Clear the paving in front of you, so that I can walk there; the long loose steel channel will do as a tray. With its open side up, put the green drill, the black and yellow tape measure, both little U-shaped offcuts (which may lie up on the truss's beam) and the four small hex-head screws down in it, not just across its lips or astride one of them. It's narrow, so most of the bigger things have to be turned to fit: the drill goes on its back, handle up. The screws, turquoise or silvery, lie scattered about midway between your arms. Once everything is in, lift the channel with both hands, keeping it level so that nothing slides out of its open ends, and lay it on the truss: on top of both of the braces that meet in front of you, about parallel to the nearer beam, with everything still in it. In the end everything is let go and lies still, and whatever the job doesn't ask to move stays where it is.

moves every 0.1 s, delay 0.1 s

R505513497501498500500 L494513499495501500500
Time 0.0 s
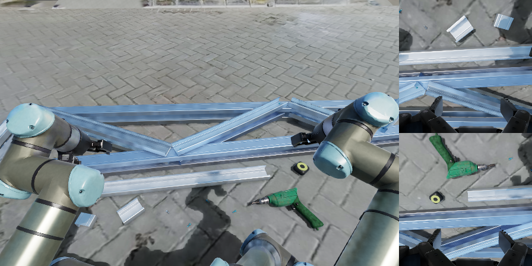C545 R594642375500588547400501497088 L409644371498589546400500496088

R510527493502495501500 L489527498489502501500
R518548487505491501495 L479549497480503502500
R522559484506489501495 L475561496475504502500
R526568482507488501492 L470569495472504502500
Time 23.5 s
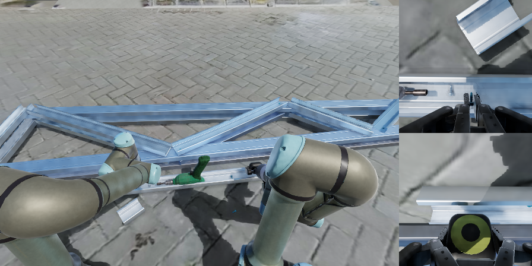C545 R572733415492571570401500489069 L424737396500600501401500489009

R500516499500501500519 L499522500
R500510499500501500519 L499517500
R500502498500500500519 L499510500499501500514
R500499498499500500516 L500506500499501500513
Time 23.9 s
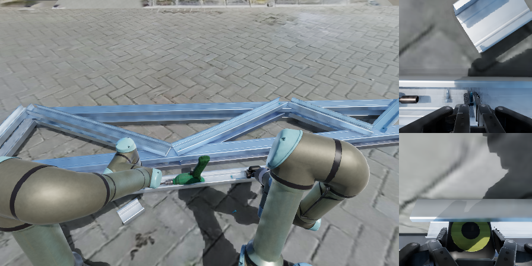C545 R572738415492571570401500489079 L424744396500600500401500489009

R501488492 L500488500500500500513
R502478488 L500472500
R497468473497506502500 L502462491493509503510
R491465464493512504500 L504465483486518506510
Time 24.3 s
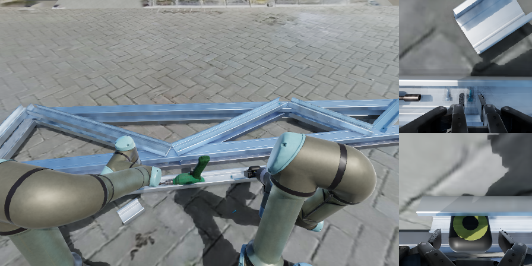C545 R573733412493571570400499490087 L423740396500600499401500490023

R479480453486525509491 L507479473477529509526
R471497451481534512491 L507492468474532510517
R464510448477541515484 L507500465471535512532
R465508449477541514492 L507501465471535512518
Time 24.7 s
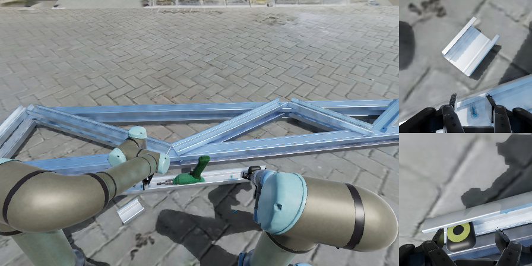C545 R565728395504583555404489524079 L425733386484595473404491526048

R464508449477541514486 L507500467472535511530
R464509448477541514492 L507500468472534510517
R464508450478540514487 L505500474479526509522
R465508451478539514493 L504500481484520507508
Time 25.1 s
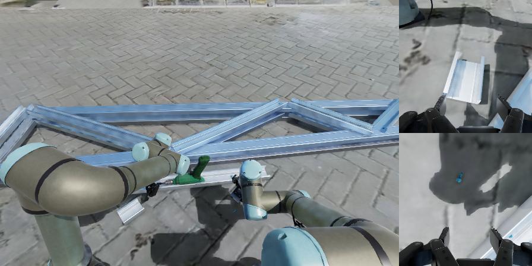C545 R552731376509597524432489572065 L428733373456578455425496567079

R472506462483530511491 L502500491492510503507
R479505471487523508500 L501500496496504501500
R490502486494511504500
R496501494497505502500
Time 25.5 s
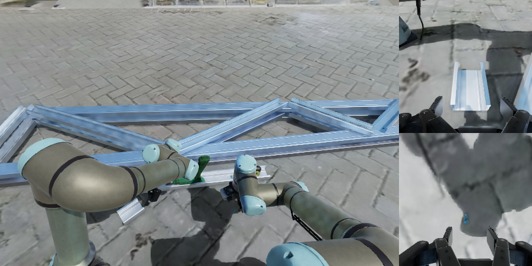C545 R542733362501600501464499593056 L429733370447571454435500576088

hold
hold
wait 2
R500509499500500500495 L493508494
R500518499500500500495 L487516489
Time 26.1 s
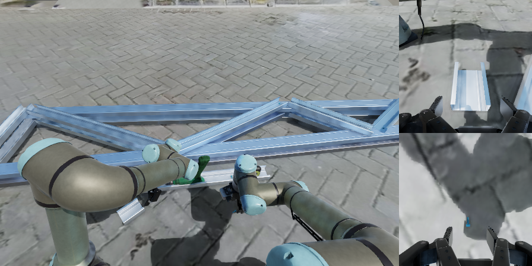C545 R542733362500600500466500594056 L429733370447571454434500576088

R500527499500500500490 L479525483500501500500
R499529499500500500494 L478527482
R499525498500500500495 L481524484
R500520498 L486518488
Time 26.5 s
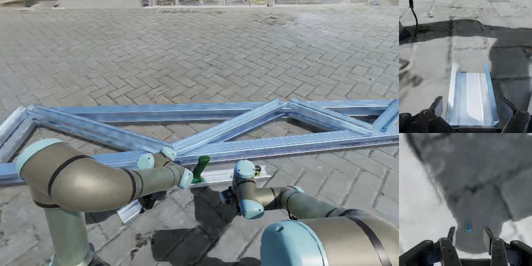C545 R542742362500600500466500594046 L422742364447571454435500576088

R500512499500500500460 L493508495500501500460
R500508499500500500460 L496502498500501500460
R500503499500500500460 L500499500500501500460
R500501499500500500470 L500499500500500500460
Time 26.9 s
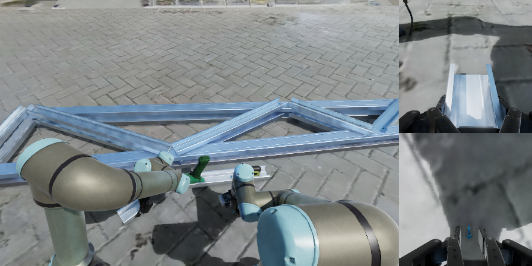C545 R542746361500600500466500594022 L419745362446571454435500576075

R500500500500500500486 L500499499500500500460
R500500500500500500491 L500499500500500500460
R500500499500500500491
R500500499500500500491
R499487502500498500491 L499485500
R499473504500497500491 L499470501501499500490
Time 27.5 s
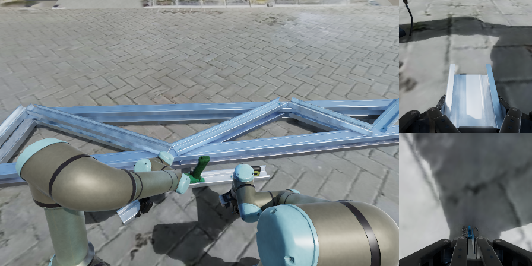C545 R542746361500600500466500594009 L419744362446571454435500576075

R495469529500482500491 L486457509513494495490
R491476551500469500491 L473455517524488490490
R487487570500457500491 L460466524535483486490
R487491572500456500491 L458478527537481485490
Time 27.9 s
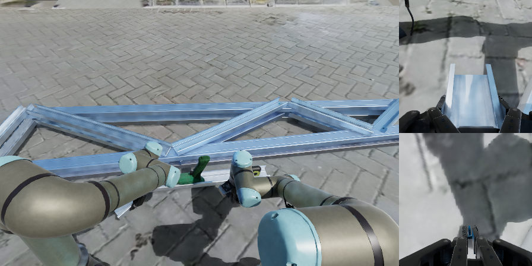C545 R539737374500600500442500582010 L413730366456582464428492569075

R487494572500456500491 L455486527539480484490
R487493570500457499491 L455485527538480484490
R490495555500466499491 L455485527538481484490
R492497541500474500491 L455484528538481485490
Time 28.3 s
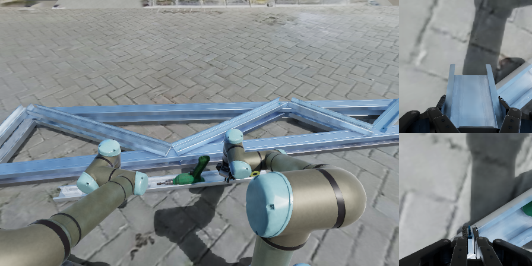C545 R535734400500600500408500539010 L397724376479598501411480541075

R497499519500488500491 L455484527539481485490
R498500508500495500491 L455484527538480485490
L455485526538481484490
L456486526537481484490
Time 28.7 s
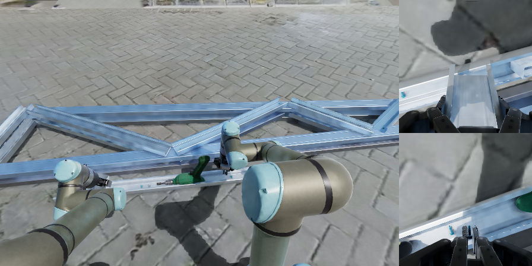C545 R533733407500600500403500524010 L380718386491589546401486508075

L468502517526487489490
L481518510515491493490
L493519503505497498490
L497509501502499499490
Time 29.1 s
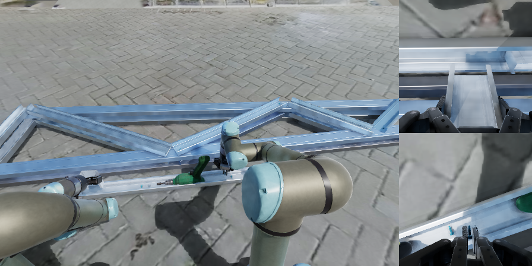C545 R533733407500600500403500524010 L369719393492572569401499490075

hold
hold
hold
hold
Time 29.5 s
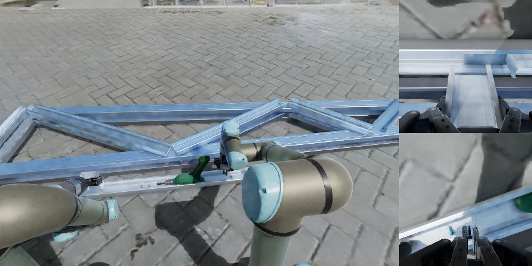C545 R533733407500600500403500524010 L369720393493571570401500490075

R500509500 L500513499
R500518501 L499526499501499500490
R499525501 L500532498
R499525501 L500526499
R499521500 L500515499500500500514
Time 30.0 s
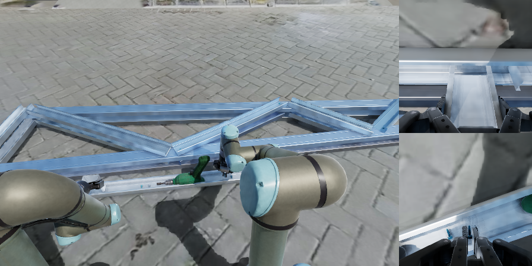C545 R533740408500600500403500524010 L369728392492570571401500489075

R500517500 L500509500499500500513
R500510500500500500514 L500501499500500500513
R500506500500500500513 L501499498500500500508
R500488500500500500513 L501487492
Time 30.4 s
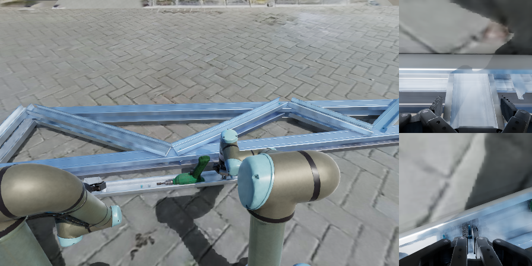C545 R533745408500600500403500524013 L369731392492571570401500489088

R500474500500500500505 L502477487
R498462500501485500508 L502460479
R497463500502470499508 L503451474
R494475499502453498521 L507452481497491496500
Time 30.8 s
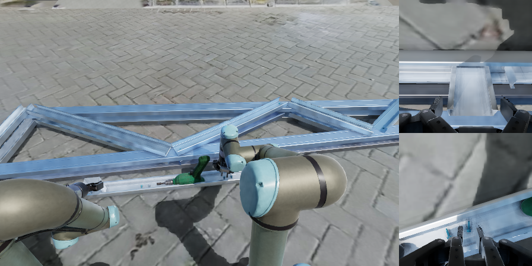C545 R533737407500600500401500514026 L369721387492570571401500489088

R493487499503446497514 L513461492494483491500
R492496498503441497526 L521488504490468484500
R492497498503441497515 L525509508488460479500
R492497498502441497526 L530526510486454477500
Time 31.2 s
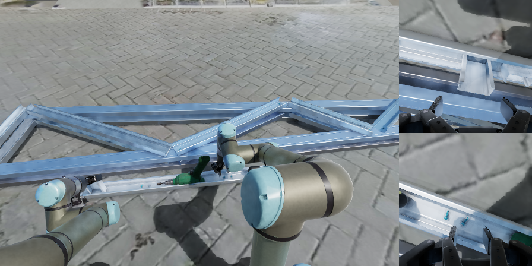C545 R530732407502600504415504448049 L374711384485578561408511462088

R492497498502441497515 L530525510486455477500
R492496498503442498525 L530526509485455477500
R492497498503444498514 L529527509485455477500
R494497498502456499518 L530526509486455477500
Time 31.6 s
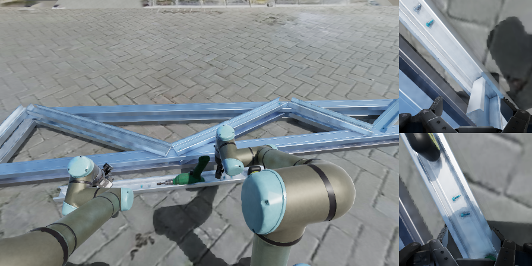C545 R527731406501600508474508404074 L385720388482592534450522416088

R495498499502467498510 L530525509486456478500
R497498500501484499506 L524520507489466482500
R499498500501493500500 L517516505491474487500
L508508502496487494500
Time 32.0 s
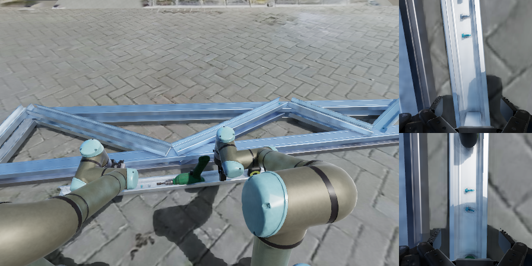C545 R526731406499599510511510401088 L395729391496599513503513401088

L503503501498494498500
hold
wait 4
R500512502 L500512501
R500523503 L500524503
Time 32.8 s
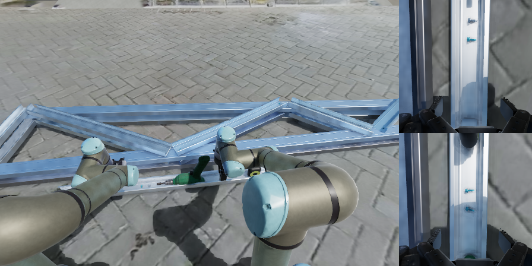C545 R526731406499599510511511401088 L396730391498599510511510401088

R499536504 L500537505
R499539504 L500540505500501500500
R499534503 L500534504
R499526502 L500526502
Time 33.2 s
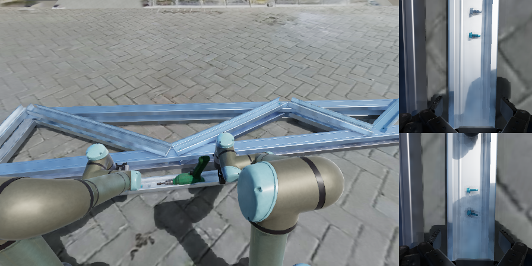C545 R526742408498599511511511401088 L396742393498599511511511401088

R500513497495500499460 L500513498496500499460
R501506493491500499460 L500506493491500499460
R500500493491500499460 L500499493491500499460
R500501494493500499460 L500500494493500499460
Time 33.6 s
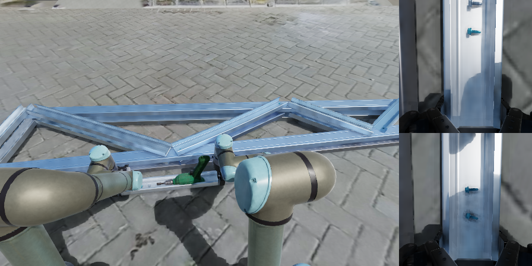C545 R526747407499600504511504401076 L396746393499600505511505401076

R500500497496500499460 L500499497497500499460
R500499497498500500460 L500498498498500500460
R500490498 L500490498
R500482498 L500482499
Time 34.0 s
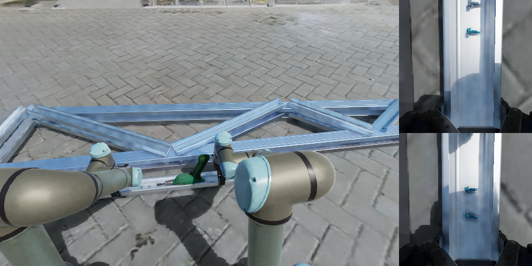C545 R526746405500600500511500401076 L396746391500600500511500401076

R500465500 L500465500
R500455500 L500456500
R500446500 L500446501
R501445500 L500445501
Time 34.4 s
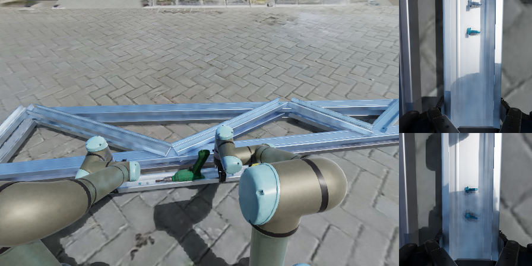C545 R526734404500600499511499401076 L397734390499600499511499401076

R501443506 L501444506
R502444511 L502445510
R504447523 L504448521
R506450530 L506452529
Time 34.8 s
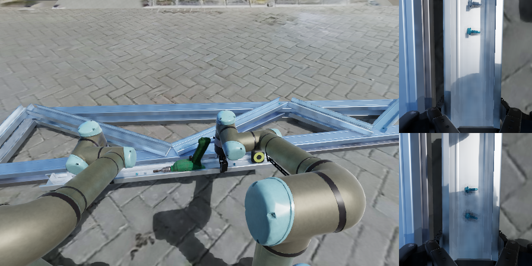C545 R526714407500600499511499401076 L397714392499600499511499401076

R508460543500500499490 L508463542
R509470550 L509473548500500499490
R510484558 L510486555
R510491559 L510493557
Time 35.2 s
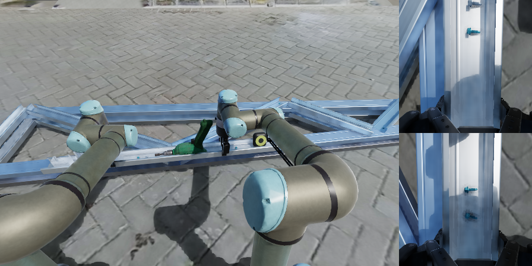C545 R529701422500600499512499401076 L400701407500600500511500401076

R510500560 L510502559
R510502561 L510505559500499499490
R511504561500500499490 L511508559
R511503561 L511507558
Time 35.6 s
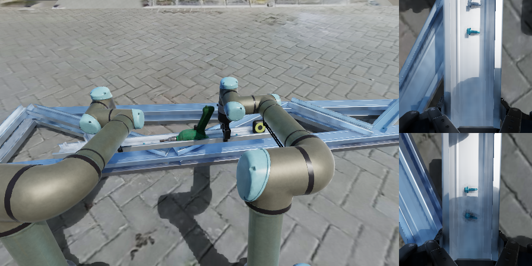C545 R532700444500600499512499401076 L403701429501600500511500401076

R510504556 L510506554
R509504551 L508506549
R507503538 L506505537
R505501530 L505504528
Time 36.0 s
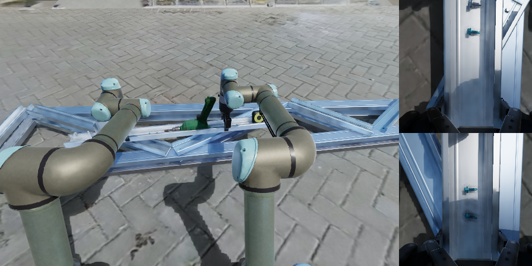C545 R535702463501600499512499401076 L406703448501600500512500401076

R503500515 L502502514
R502499508 L501501506
hold
hold
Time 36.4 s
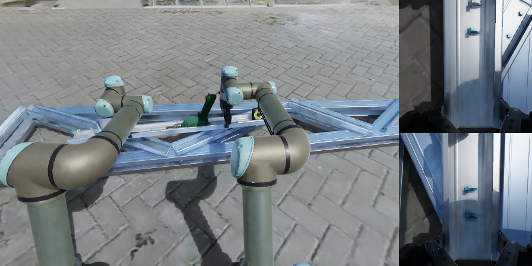C545 R536702469501600499512499401076 L407704453501600500512500401076

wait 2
R501504501 L500505501
R501509501 L500510501
R501510501 L500511500
R500508501 L500510500
R500505501 L500507500
R500505501 L500506500
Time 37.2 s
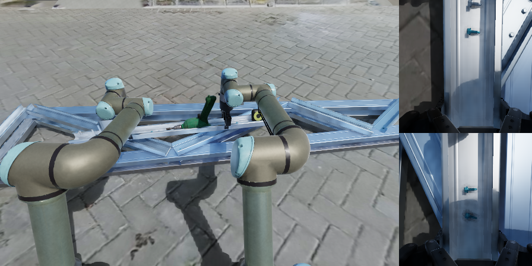C545 R536705469501600499512499401076 L407707453501600500512500401076

R500504500500500499514 L499504500499500500514
R500504500500500499512 L499504500499500500512
R500501500500500499512 L499502500499500500512
R500499500500499500510 L500499500500500499508
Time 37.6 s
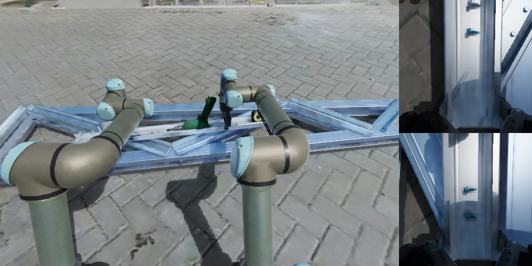C545 R536706469502600499512499401083 L407708453501600499512499401084

R499486499 L500486500
R499473499 L500473501
R499452499 L499452501
R499442499 L499441501
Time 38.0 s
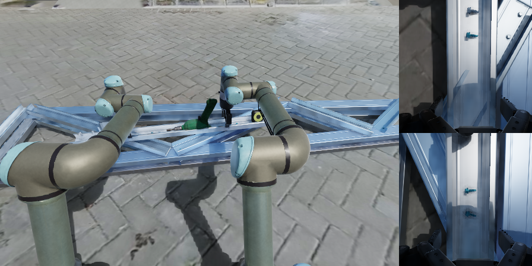C545 R536700469502600499512499401087 L407702453502600499512499401087

R499442499 L499442500
R499451499 L499451500
R499475499 L499473500
R499493500 L499488500
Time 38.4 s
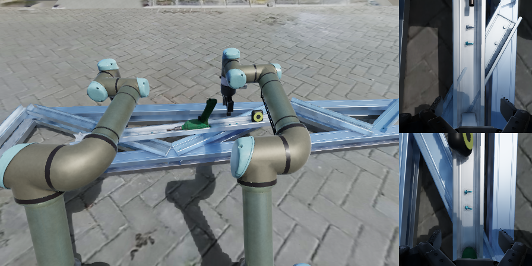C545 R536680469502600500512500401087 L407683453502600499512499401087

R499504499
R499503500
R499503499
R499503499
R499503499
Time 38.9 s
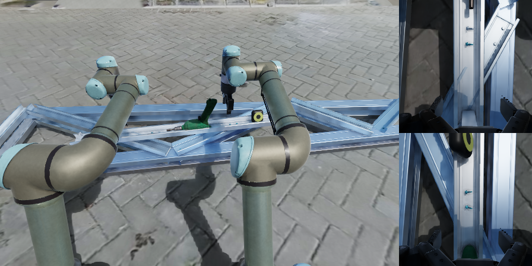C545 R536679469502600500512499401087 L407681453502600499512499401087

hold
hold
R499502499
R499502499
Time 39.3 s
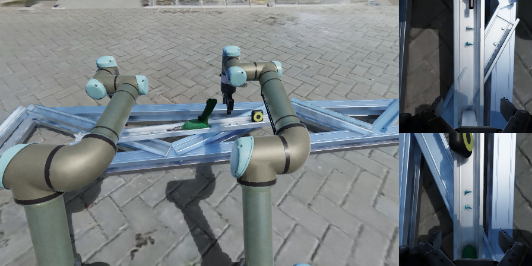C545 R536679469502600499512499401087 L407681453502600499512499401087

R499502499
R499502500
hold
hold
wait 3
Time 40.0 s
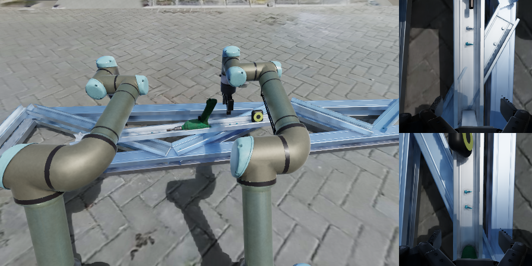C545 R536679469502600499512499401087 L407681453502600499512499401087

hold
hold
hold
hold
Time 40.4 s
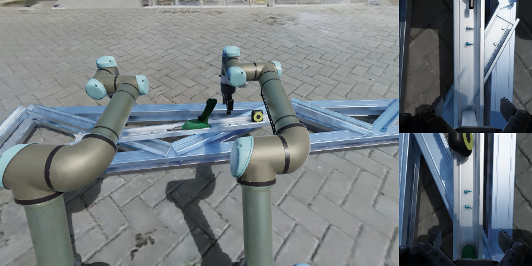C545 R536679469502600499512499401087 L407681453502600499512499401087

hold
hold
hold
hold
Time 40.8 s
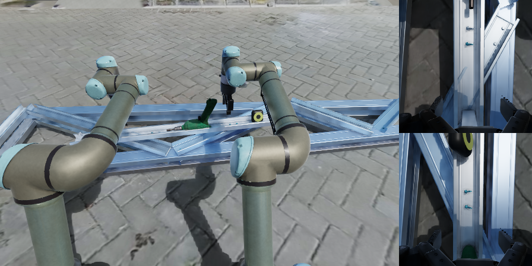C545 R536679469502600499512499401087 L407681453502600499512499401087

done
